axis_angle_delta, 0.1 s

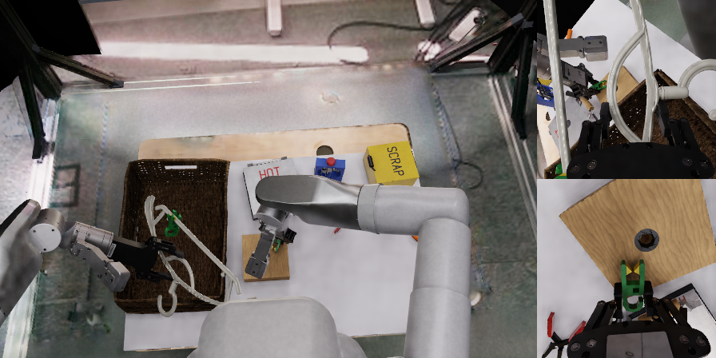R 375 -31 65, 1 -1 -100, 45 89 0, 21. L 280 201 236, -21 -83 -51, -70 49 -51, 48. Camera 14 -5 1238, 41 -1 -91, -7 -100 -2

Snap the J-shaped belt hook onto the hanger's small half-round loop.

right position: -0.2 0.0 0.0; rotation: 0.02 0.02 -1.00 22.9; gripper: 0.0
left position: 0.0 0.0 0.0; rotation: 0.79 0.04 -0.62 0.1; gripper: 0.9
